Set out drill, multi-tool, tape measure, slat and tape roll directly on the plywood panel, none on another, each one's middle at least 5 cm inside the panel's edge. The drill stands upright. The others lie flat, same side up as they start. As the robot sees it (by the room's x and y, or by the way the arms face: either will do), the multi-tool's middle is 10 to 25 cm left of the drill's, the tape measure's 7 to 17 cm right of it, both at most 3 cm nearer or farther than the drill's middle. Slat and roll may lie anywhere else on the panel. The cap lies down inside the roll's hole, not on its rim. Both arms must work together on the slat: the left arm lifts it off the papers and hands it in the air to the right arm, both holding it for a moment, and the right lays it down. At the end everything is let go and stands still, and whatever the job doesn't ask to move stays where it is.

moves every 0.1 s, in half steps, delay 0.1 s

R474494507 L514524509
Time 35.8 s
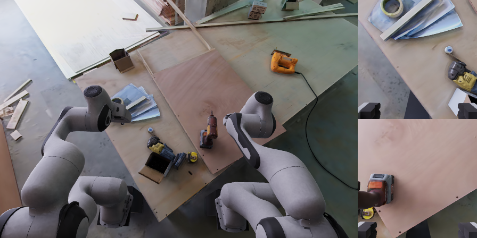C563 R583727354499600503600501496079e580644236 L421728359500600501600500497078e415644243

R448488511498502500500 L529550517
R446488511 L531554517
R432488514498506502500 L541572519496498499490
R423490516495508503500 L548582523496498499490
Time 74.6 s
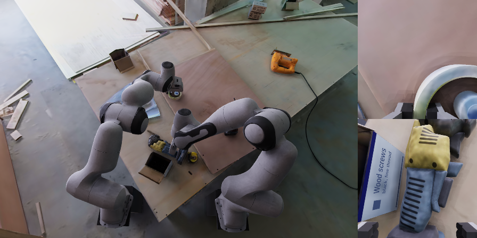C563 R498784346483593467526536590076e583657323 L489789449501600500600499496012e444691348

R503500497 L500504498
L500504498
L500504498
L500504498
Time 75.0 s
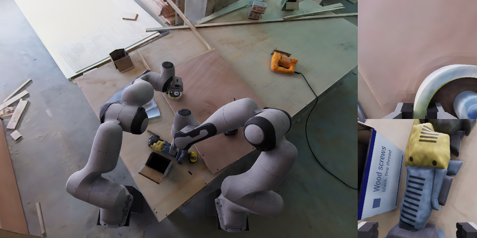C563 R499784346484593468526536590076e583656322 L489789449501600500600499496012e444691348

L500504498
L500504498
L500504498500500502515
L500504498500500502515
L500504498500500502514
L504496501
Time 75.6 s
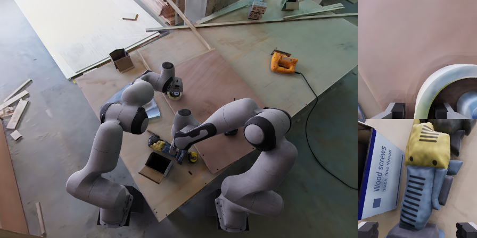C563 R499784346484593468526536590076e583656322 L489790448500600500600500497028e444692348

L506486501
L506488499
L504490499
L500492498
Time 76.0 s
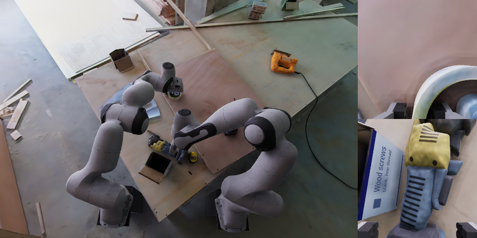C563 R499784346483593468526536590076e583656322 L489790449500600500600500496025e444692348

R503502497502508502500 L497462497500504500500
R504504493503516505500 L495434497498506500500
R506504493503516507500 L495430495498506500500
R508506492505516507500 L473420482496516501511
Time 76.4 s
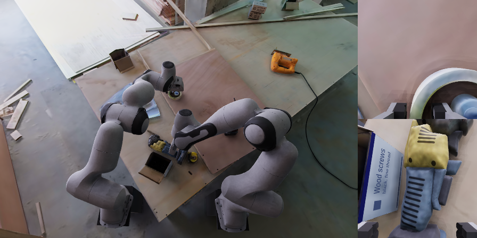C563 R499784345480593469530536588076e584656322 L490786450500600502600500496025e444690348

R508504492505516505500 L453420469496524501511
R508504492505518505500 L436420457496530501506
R506502493505514503500 L438440456494526501500
R503504495503508503500 L428450445494524501500
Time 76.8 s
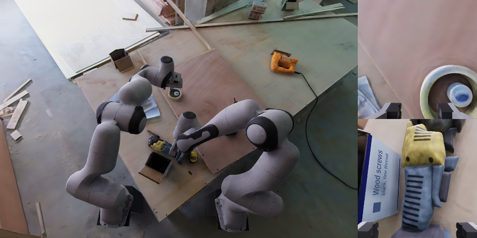C563 R500785344476592471536537586076e585656322 L486777450500600503599501488036e442684346

R501506496 L423460438494522499500
R497508497 L414466432494524499500
R496508499 L429472440497520497500
R494512499 L426476437498522498510
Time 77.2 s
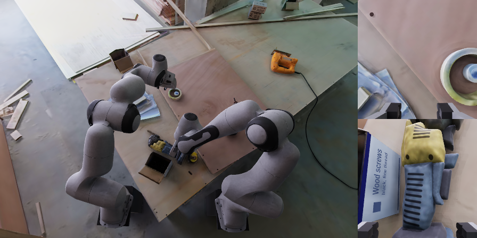C563 R500785343475592472537536585076e585656321 L475771446499600501598501479036e437675342

R494516499 L424478434498522498510
R493520496 L417480431498526498506
R491520496 L432482438498522498500
R485526493 L428484435498524498506
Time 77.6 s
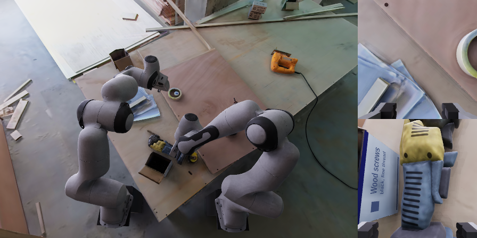C563 R501786343474593472538536585076e585656321 L464770441499600500596501470046e431668338

R481534492 L424488434498526498506
R480540489 L417494431498530498505
R480538489 L432494438498524498500
R478540489 L430498438500524498500
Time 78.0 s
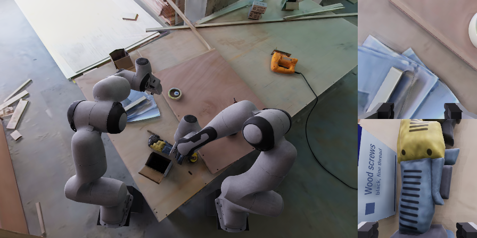C563 R500789343475593473539535585076e582656322 L453769436499600500592501461050e426662334

R478544489 L428500435500524498500
R476548489 L421504432500528498500
R478544489 L434502438500522498500
R477542491 L432504438500522498505
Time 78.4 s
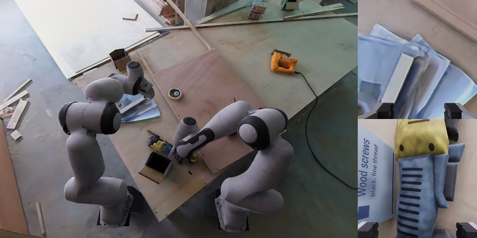C563 R499793341475593474540534585076e579658324 L440771430499600500587501451050e422658331

R477538493 L430506438500522498505
R479538495 L424510434500526498500
R478534497 L439508442500522498500
R478530499 L435510441500520498500
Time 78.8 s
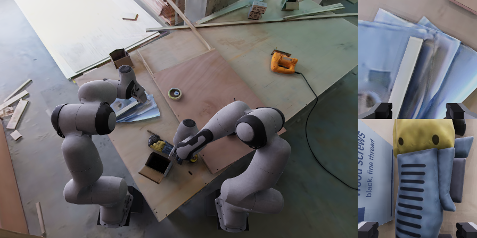C563 R499795340475593473540535585076e578659326 L429774425499600500582501443054e418656328

R479526502 L433512440500520498500
R479522502 L426516437500522498500
R481522504 L439512442500520498500
R481522504 L437514441500520498500
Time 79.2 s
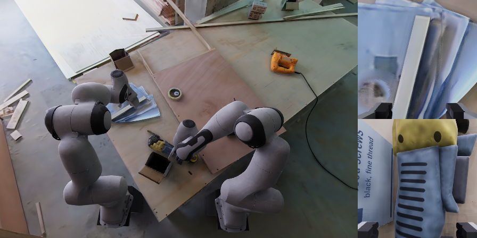C563 R499796340475593474539535585076e577660327 L419777420500600500578500437054e414655327

R482520500 L435514441500520498500
R484516497 L430518438500520498500
R491510496 L442514445500518498500
R496504499 L439516444500518498500
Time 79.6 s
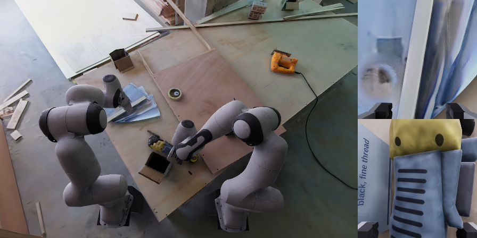C563 R496798340474593472538536585076e577663329 L408781415500600500573500432054e410654326

L440516446500518500500
R503494503 L440516446500518500500
R504494501 L446516449500516500500
R504494499 L460510457500512500500
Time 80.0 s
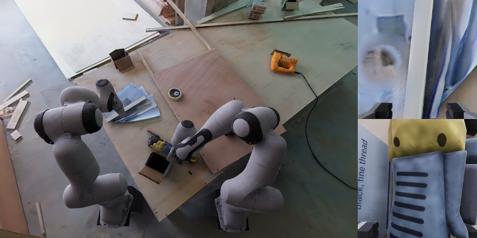C563 R496799340473592472538537585076e577664330 L400784411500600499569500428054e407654326

R504494499 L469510463502512498500
R504494499 L475508466502512498500
R504494499 L478508469500512498500
R504494499 L478508469500510500500
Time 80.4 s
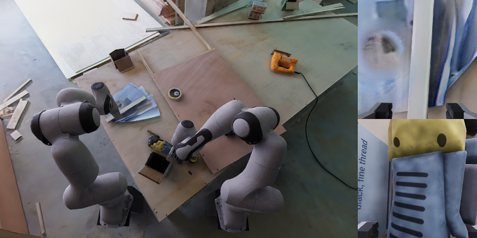C563 R496799340473592472538537585076e577664330 L395786408500600500566500425054e405654325

R504494499 L482508471500510500500
R504494499 L484510472500508500500
R504496499 L484510472500508498500
R507498497 L483510474500508498500
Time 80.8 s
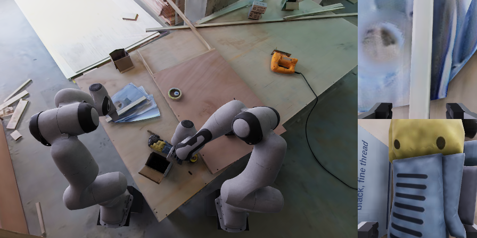C563 R496798340473592473537536585076e577664330 L392787406500600500565500424054e404654325

R505500495 L487510477500508498500
R505500495 L492508480500508498500
R503500497 L498508481500506498500
L500506482500506498500
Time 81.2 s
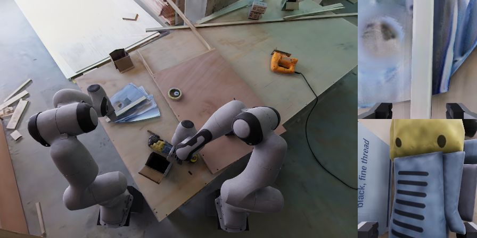C563 R496798340474593473537535586076e577663329 L390787405500600499564500423054e403654325

L502506482
L501506484
L501506484
L502502490
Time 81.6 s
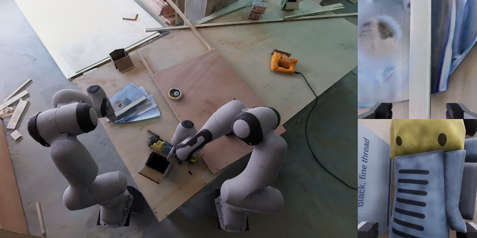C563 R496798340474593473537535586076e577663329 L390788404500600500563500422054e403654325

L501498494
L502496498
L502494500
L500494500
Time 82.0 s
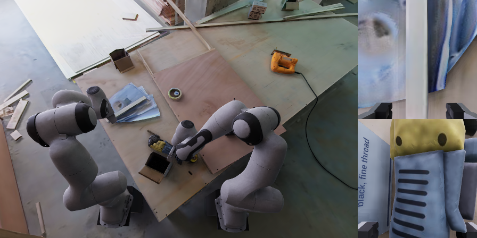C563 R496798340474593473538535586076e577663329 L390789403501600500562499421054e402654324

L500494500
L498496500
L498496500
L498496500
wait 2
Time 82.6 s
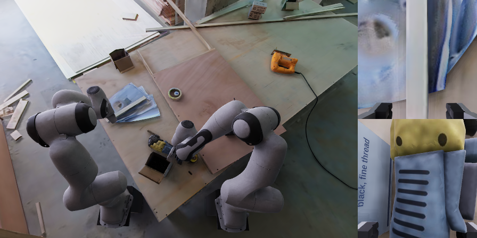C563 R496798340474593473538535586076e577663329 L390788403501600500562499421054e402654324

hold
hold
hold
R500500500500500500460
R500500500500500500460
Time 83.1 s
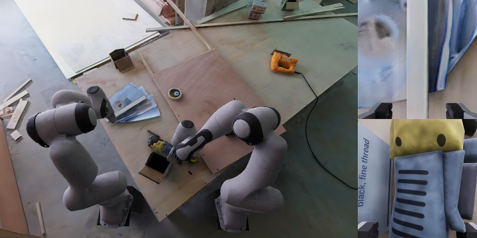C563 R496798340474593473538535586062e577663329 L390788403501600500562500421054e402654324

R500500500500500500460
R500500500500500500460
R500500500500500500460
R500500500500500500460
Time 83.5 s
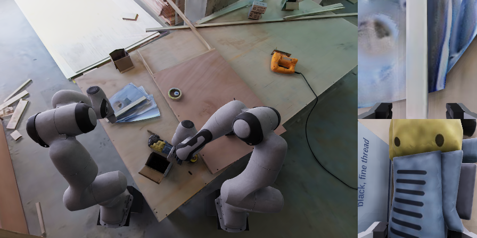C563 R497798340474593473538536586052e577663329 L390788403501600500562499421054e402654324

R500472500 L498524502
R500442500 L493550503
R500412502500504500490 L495562505
R501390506504506501490 L498572510
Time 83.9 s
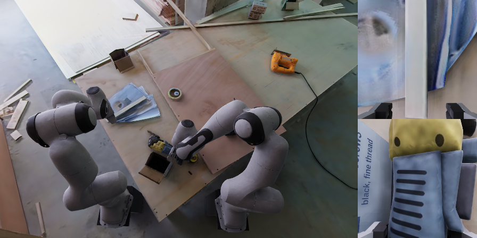C563 R496795339474592469538539584052e580661327 L389790402500600499562499421054e401655325

R503378513510508500490 L501574513
R521386525513512497490 L502564517
R537396535513516497490 L502554521
R549408546511520496490 L501544523
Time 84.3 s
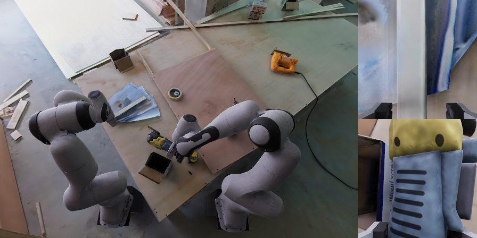C563 R497781340471591470542540581052e587655320 L389797401501600498561498421054e400658328

R558420555511522496490 L501534525
R560428564509520498490 L503526523
R557430570508520502490 L503522523
R533446556507512504490 L503520523
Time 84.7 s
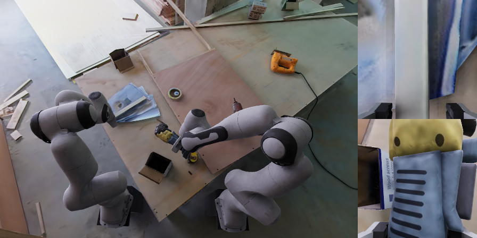C563 R509770346472593476554536576052e594647306 L389800401501600498561498421054e399660330

R530450560507514506490 L504520521
R531452564507516508490 L504520521
R540448572507518508490 L504520517
R525454563507514508490 L503516513
